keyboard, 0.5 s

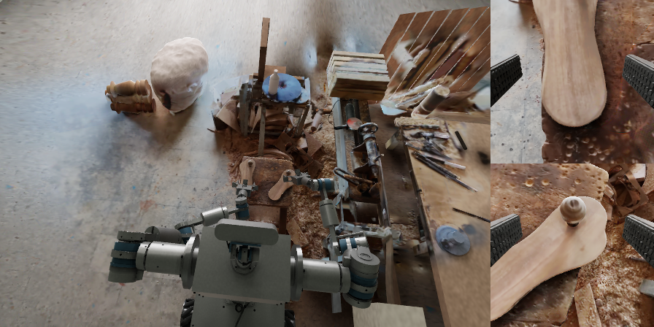R 318 1468 749, -13 81 57, 97 0 23, 92. L 37 1503 710, 9 76 64, 99 1 -15, 93. Camera 1559, 2 87 49, 100 -2 0

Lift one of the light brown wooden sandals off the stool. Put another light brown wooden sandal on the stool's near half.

R> a1 f16 w12 q1 x5 L> d1 f20 w3
